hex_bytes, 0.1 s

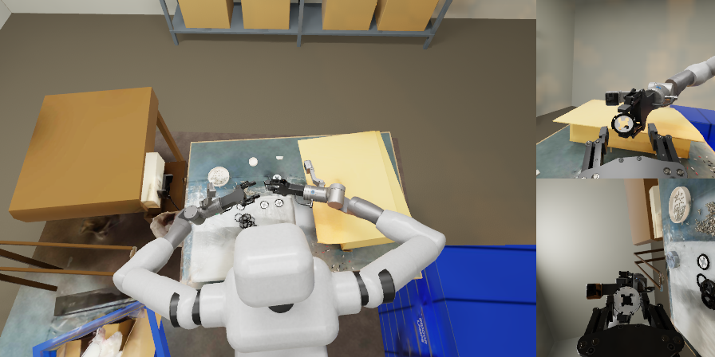R -20 1057 513, -96 13 24, 11 99 -9, 36. L -75 1053 494, 91 -28 30, 26 -15 -95, 54. Camera 1268, -2 89 46, 100 2 0

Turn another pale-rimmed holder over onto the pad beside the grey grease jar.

7F77F87FA82580F82BA438058048237FE81C8013F8
